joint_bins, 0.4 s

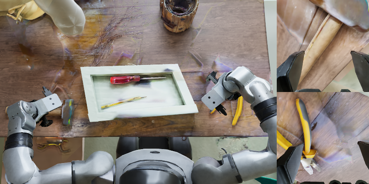R joints -105 -86 108 -3 13 -21 65, 251 -215 94, 0 4 -100, 72 69 3, 77. L joints -56 116 -78 4 -31 9 -63, 156 378 65, -3 0 -100, -87 -50 2, 62. Camera 145 -1 858, 12 6 -99, 2 -100 -6

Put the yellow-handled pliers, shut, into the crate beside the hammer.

137 128 131 161 120 82 124 243 152 109 183 102 117 238 130 198
